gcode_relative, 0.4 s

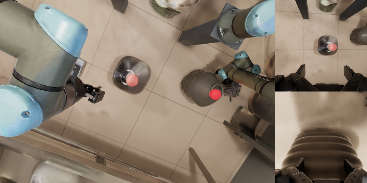R -197 -662 153, -48 25 -84, -46 -89 -1, 88. L -461 170 988, 0 -12 -99, 0 -99 12, 87. Camera -314 85 1531, -18 -14 -97, 43 -90 5

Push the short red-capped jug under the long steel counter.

T1 G91 G1 X-3.3 Y1.9 Z2.6
T2 G91 G1 X0.0 Y0.0 Z0.0 A0.0 B0.0 C0.0 S87.1
